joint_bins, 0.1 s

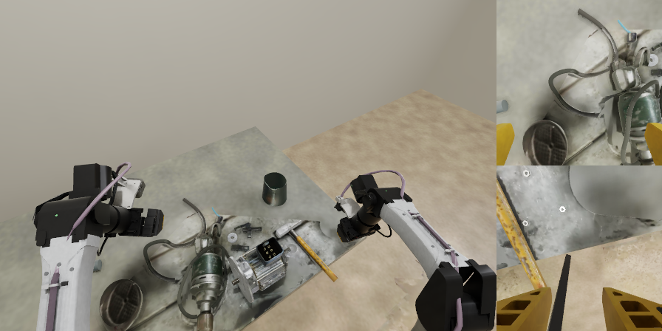R joints 7 104 90 -68 0 -14, 364 -265 140, 12 3 -99, 36 -93 2, 36. L joints 13 77 98 -83 7 12, 280 354 320, 50 -1 -87, -2 -100 0, 94. Camera -42 67 874, 69 1 -72, 4 -100 2

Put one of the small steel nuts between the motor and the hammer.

131 139 134 128 128 125 82 128 128 128 128 128 128 255
